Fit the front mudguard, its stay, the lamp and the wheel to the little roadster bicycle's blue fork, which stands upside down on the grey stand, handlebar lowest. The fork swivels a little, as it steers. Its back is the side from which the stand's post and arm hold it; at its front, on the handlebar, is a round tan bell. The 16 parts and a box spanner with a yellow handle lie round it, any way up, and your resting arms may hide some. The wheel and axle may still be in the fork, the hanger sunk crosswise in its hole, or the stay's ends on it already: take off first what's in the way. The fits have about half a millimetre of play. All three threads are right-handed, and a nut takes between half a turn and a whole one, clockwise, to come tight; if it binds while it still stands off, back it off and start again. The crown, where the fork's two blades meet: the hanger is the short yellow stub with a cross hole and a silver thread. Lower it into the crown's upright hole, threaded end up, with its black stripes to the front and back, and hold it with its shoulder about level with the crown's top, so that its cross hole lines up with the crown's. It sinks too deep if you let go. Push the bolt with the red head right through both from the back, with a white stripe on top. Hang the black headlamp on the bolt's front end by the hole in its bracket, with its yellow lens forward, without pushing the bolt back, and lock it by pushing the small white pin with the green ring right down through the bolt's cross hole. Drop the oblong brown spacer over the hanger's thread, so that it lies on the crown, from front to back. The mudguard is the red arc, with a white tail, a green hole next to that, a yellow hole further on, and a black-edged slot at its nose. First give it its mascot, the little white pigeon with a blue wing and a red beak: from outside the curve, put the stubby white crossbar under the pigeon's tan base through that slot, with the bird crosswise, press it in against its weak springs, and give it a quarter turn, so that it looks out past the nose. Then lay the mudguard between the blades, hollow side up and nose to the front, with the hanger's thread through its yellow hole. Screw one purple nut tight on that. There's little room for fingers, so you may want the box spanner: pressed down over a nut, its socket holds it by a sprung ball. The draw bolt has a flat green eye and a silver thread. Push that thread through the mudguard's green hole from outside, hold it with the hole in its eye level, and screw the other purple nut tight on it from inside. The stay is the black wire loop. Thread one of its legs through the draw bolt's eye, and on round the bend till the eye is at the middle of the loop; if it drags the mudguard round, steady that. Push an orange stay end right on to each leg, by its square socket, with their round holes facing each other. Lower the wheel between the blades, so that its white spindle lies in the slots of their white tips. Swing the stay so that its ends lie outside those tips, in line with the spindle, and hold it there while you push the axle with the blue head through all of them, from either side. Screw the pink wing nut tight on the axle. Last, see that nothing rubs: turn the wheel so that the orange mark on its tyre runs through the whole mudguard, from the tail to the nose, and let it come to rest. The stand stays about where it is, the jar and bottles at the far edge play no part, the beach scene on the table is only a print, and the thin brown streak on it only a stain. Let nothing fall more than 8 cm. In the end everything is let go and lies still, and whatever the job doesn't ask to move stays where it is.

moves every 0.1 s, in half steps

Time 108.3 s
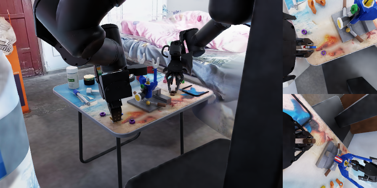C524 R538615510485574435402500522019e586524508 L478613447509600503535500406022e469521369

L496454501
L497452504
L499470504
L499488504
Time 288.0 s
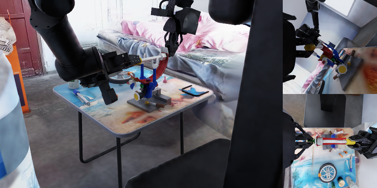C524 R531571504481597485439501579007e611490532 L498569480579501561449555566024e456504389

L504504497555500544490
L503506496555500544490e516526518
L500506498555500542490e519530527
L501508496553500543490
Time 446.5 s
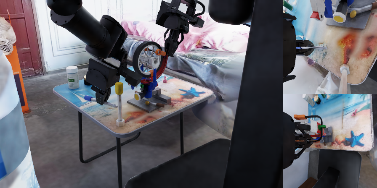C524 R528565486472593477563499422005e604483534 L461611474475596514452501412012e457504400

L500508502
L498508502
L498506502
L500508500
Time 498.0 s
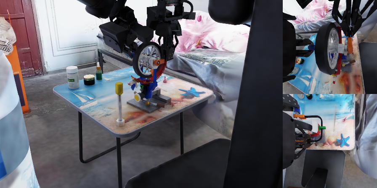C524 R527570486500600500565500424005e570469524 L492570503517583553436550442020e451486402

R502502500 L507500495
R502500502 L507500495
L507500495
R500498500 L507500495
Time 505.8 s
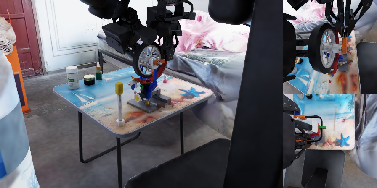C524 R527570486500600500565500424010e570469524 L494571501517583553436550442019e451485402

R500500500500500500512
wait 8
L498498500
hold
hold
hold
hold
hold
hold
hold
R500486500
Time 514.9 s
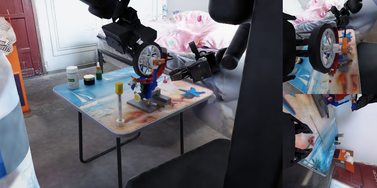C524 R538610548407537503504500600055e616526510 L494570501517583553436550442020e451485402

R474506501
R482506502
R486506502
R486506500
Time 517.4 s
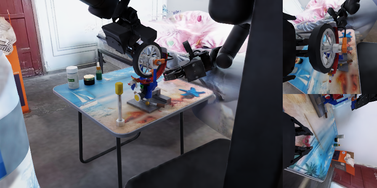C524 R530610546408538501501501600041e613525511 L494570501517583553436550442020e451485402

R513458447495470493490
R514468439495464493490
R517476436495462491490
R516476438495464491490
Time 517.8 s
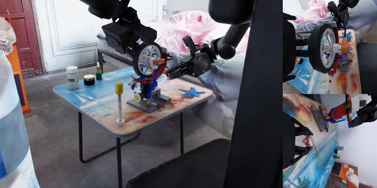C524 R534603532414543474474506596041e619514520 L494570501517583553436550442020e451485402

R518472440497462492490
R520472442499462494490
R523470447501462494490e516470514
R528472445501462494490e518472513
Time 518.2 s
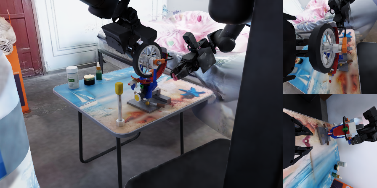C524 R540599518427548451448510585041e621507524 L494570501517583553436550442020e451485402

R524466453502466498490
R524464453504464499490
R529468451506462499490
R526468453508462499490
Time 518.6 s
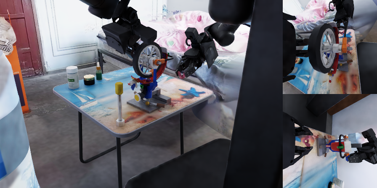C524 R546593508444551435428508569041e623501527 L494570501517583553436550442020e451485402

R526472455510464501490
R524474455512464502490
R522480457514464504490
R516480458516464504490
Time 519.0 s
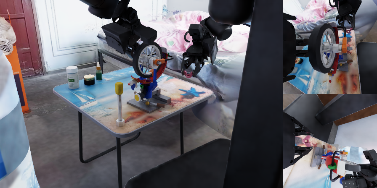C524 R551590499459556428414503551041e623497529 L494570501517583553436550442020e451485402

R514484459517466506490
R509484461517466508490e505484505
R509484465519468509490e510486503
R503482466520472513490
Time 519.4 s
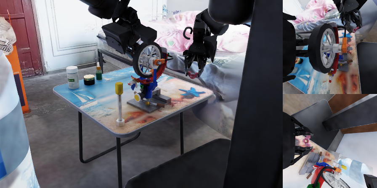C524 R554588490476565428404493525041e623493530 L494570501517583553436550442020e451485402

R500482468520472515490
R498482471522472515490
R493482475524474515490
R491482477524476517490
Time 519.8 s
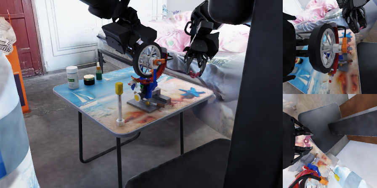C524 R554586485482575436402480504041e624489531 L494570501517583553436550442020e451485402

R487484476526478520490
R483486476525480522490
R475484472525482522490
R471486472525484522490
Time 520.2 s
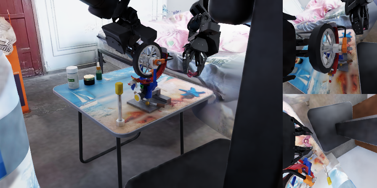C524 R550584481479584449406468486041e625486532 L494570501517583553436550442020e451485402

R464486469525484526490
R460488468525486528490
R458486468525488528490e496516497
R458486464523490527490e497522496
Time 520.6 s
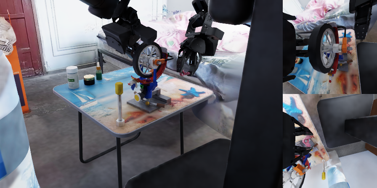C524 R543583478468587462415457471041e624487532 L494570501517583553436550442020e451485402

R459482462521494527490
R458478464520494529490
R458474464520496531490
R462476465518498529490
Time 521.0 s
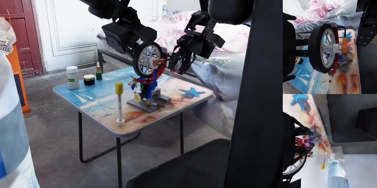C524 R532578472448583478428444459041e621492531 L494570501517583553436550442020e451485402

R482486471510498515490
R487488476508498513490
R480486485510498515490
R483488479508498513490
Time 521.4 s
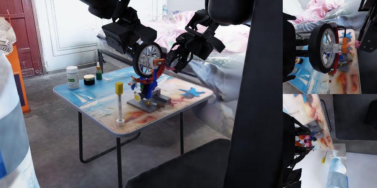C524 R528575469440578483434440455041e619495530 L494570501517583553436550442020e451485402

R488492484507500511490
R494496485503500506490
R495496489503498504490
R491494491505498507490
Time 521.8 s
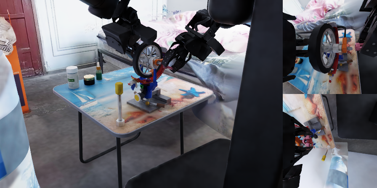C524 R525573468435575486438438452040e617497530 L494570501517583553436550442020e451485402

R491494491505500509490
R493496489503500508490
R495496489503500506490
R499500494
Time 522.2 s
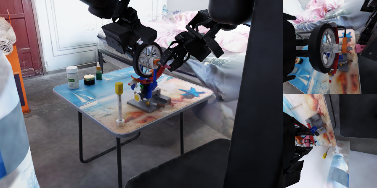C524 R523572466431571489442436450040e616500529 L494570501517583553436550442020e451485402

R501502494
hold
hold
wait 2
R499500506
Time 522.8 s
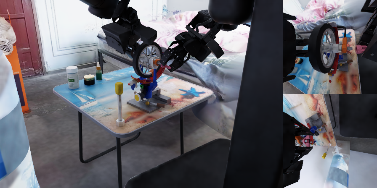C524 R523572466431571489442436450040e615500529 L494570501517583553436550442020e451485402

R497500510
R492500511
R491498509
R493498507
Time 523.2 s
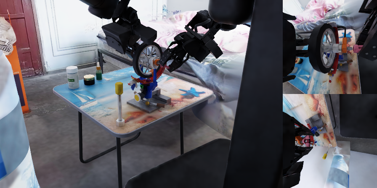C524 R522572467431572489442436450040e615500529 L494570501517583553436550442020e451485402

R495496505
R495496505
R493496505
R493496505
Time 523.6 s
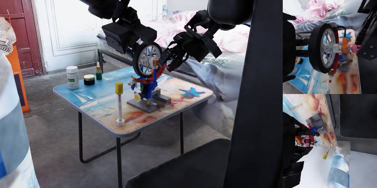C524 R522572468431572489442436450040e615499529 L494570501517583553436550442020e451485402

R493496505
R494498503
R493498505
R493498505
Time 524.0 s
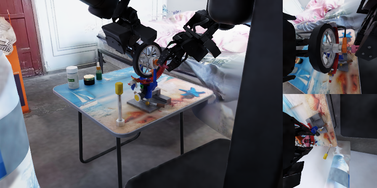C524 R521572468431572489442436450040e615499529 L494570501517583553436550442020e451485402

R493498507
R493496509
R500500500
R500500500500500500490
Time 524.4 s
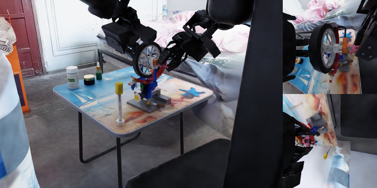C524 R521572468431571489442436449040e615499529 L494570501517583553436550442020e451485402

hold
hold
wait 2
R498496502
R498494502502500502490
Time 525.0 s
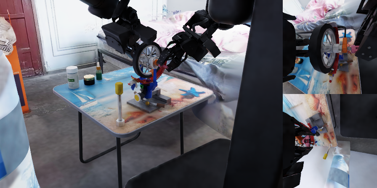C524 R521572468431572488442436450040e615499529 L494570501517583553436550442019e451485402

R498494502
hold
hold
hold
R500500502
R500500502
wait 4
R498500502
hold
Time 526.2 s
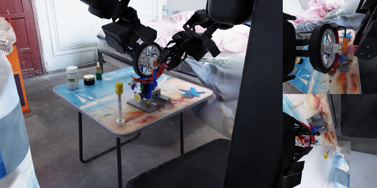C524 R521572469431571489442436449040e615499529 L494570501517583553436550442019e451485402

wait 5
R498500500
hold
hold
hold
hold
R500498502
R498498502
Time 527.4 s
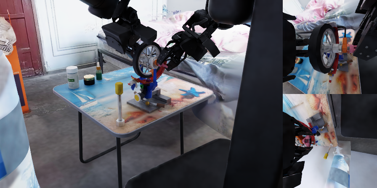C524 R521572469431571489442436449040e615498529 L494570501517583553436550442019e451485401

hold
hold
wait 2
R498498502495500507490 L500500500507500493490
R498498502488500515490 L500500500512500487490
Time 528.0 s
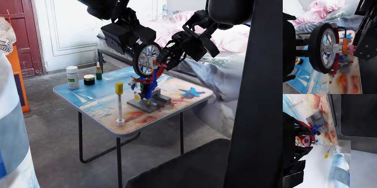C524 R520571469430570488444434450040e615498529 L494570501518581555437553443019e451485401

R500500500483500522490 L503502496517500480490
R500500500478502525490 L503502496522500475490
R502500498476502525490 L503504494522500473490
R502500498476500525490 L503504494520500472490
